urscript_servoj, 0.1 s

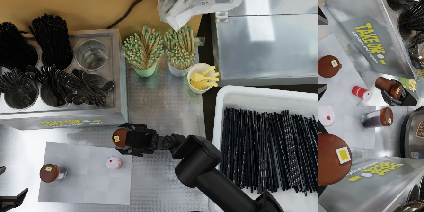R joints -20 -31 44 -106 -7 30 40, 403 28 124, 20 80 -57, 98 -18 10, 57. L joints 76 56 49 -133 43 16 -27, 289 329 201, 55 -53 -64, -69 -72 0, 88. Camera 273 -88 1159, 22 -1 -98, -6 -100 0
servoj([-0.3409, -0.5372, 0.7639, -1.8536, -0.1240, 0.5151, 0.6945]) # right
rq_move(118) # right
servoj([1.3207, 0.9726, 0.8493, -2.3264, 0.7482, 0.2870, -0.4743]) # left
rq_move(45) # left

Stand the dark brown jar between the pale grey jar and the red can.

servoj([-0.4476, -0.4330, 0.9520, -1.8046, -0.2439, 0.6145, 0.5268]) # right
rq_move(154) # right
